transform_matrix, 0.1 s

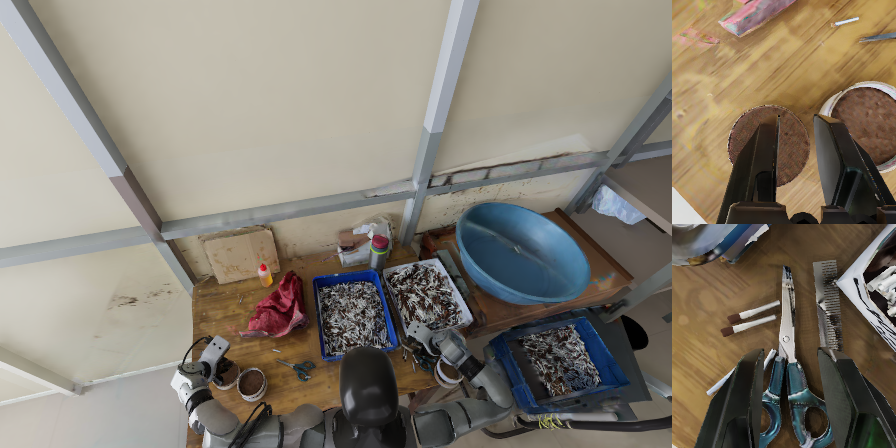R 256 -201 39, 24 32 -92, 78 -63 -1, 28. L 204 393 114, 47 -31 -82, -55 -84 0, 19. Camera -126 78 1079, 67 -2 -74, -3 -100 0
right matrix: 0.576 0.780 0.244 0.256 0.712 -0.626 0.319 -0.201 0.402 -0.010 -0.916 0.039; gripper: 0.028
left matrix: 0.688 -0.549 0.474 0.204 -0.452 -0.836 -0.313 0.393 0.567 0.001 -0.823 0.114; gripper: 0.019

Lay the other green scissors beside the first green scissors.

right matrix: 0.573 0.783 0.241 0.257 0.714 -0.622 0.322 -0.199 0.402 -0.012 -0.916 0.035; gripper: 0.027
left matrix: 0.688 -0.550 0.473 0.204 -0.452 -0.835 -0.313 0.393 0.567 0.002 -0.823 0.114; gripper: 0.020
